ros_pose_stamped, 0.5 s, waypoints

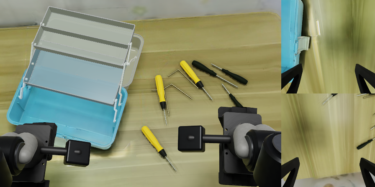R 332 -163 220, 9 4 -100, 99 -10 8, 89. L 333 198 174, -2 -6 -100, -100 8 1, 79. Camera 183 11 879, 38 -2 -92, -4 -100 0
right_pose: {position: {x: 0.3323, y: -0.1629, z: 0.2197}, orientation: {x: 0.741, y: 0.670, z: 0.045, w: 0.016}}
right_gripper: {position: 0.0894}
left_pose: {position: {x: 0.3326, y: 0.1983, z: 0.1745}, orientation: {x: 0.678, y: -0.735, z: 0.016, w: 0.025}}
left_gripper: {position: 0.0795}

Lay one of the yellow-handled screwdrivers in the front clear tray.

right_pose: {position: {x: 0.3483, y: -0.1400, z: 0.1916}, orientation: {x: 0.793, y: 0.602, z: 0.097, w: 0.008}}
right_gripper: {position: 0.0732}
left_pose: {position: {x: 0.3807, y: 0.2436, z: 0.1556}, orientation: {x: 0.649, y: -0.756, z: 0.043, w: 0.073}}
left_gripper: {position: 0.0457}
